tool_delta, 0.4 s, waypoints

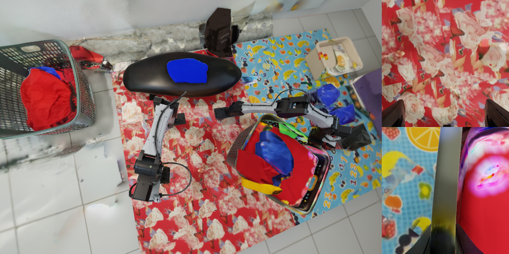R 915 827 60, 34 84 -42, -56 -18 -81, 17. L -52 710 -120, 15 93 -32, -99 14 -5, 69. Camera 1160, 13 98 17, 99 -13 0

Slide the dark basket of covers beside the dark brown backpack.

R537475499502513503483 L500500500500500500501
